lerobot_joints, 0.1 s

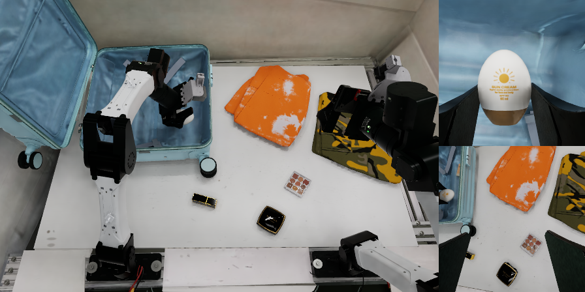R joints 18 54 80 -53 5 22, 250 -229 362, 88 19 -44, 6 -95 -30, 95. L joints -11 124 109 -62 28 69, 447 171 100, 12 -49 -86, -99 -14 -6, 61. Camera -180 37 955, 51 1 -86, -1 -100 -1
{"right_j1.pos": 17.6, "right_j2.pos": 53.7, "right_j3.pos": 80.2, "right_j4.pos": -52.8, "right_j5.pos": 4.6, "right_j6.pos": 21.9, "right_grip.pos": 100, "left_j1.pos": -11.3, "left_j2.pos": 124.3, "left_j3.pos": 109.2, "left_j4.pos": -61.5, "left_j5.pos": 27.8, "left_j6.pos": 68.8, "left_grip.pos": 64}

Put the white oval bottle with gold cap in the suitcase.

{"right_j1.pos": 17.6, "right_j2.pos": 53.7, "right_j3.pos": 80.2, "right_j4.pos": -52.8, "right_j5.pos": 4.6, "right_j6.pos": 21.9, "right_grip.pos": 100, "left_j1.pos": -10.9, "left_j2.pos": 126.9, "left_j3.pos": 105.1, "left_j4.pos": -57.9, "left_j5.pos": 31.6, "left_j6.pos": 69.7, "left_grip.pos": 21}
